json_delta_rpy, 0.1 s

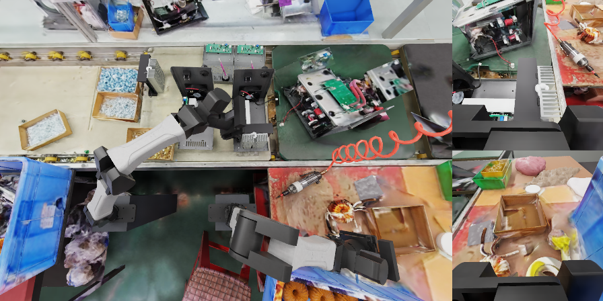R -89 -667 163, 1 -84 -55, -100 0 -1, 37. L 314 -274 187, 2 -79 -62, -100 -2 0, 36. Camera 82 -227 853, 23 0 -97, -1 -100 0

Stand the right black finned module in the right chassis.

{"left": {"rotation": {"roll": -0.1, "pitch": 0.1, "yaw": -0.2}, "grip": 0.00}}
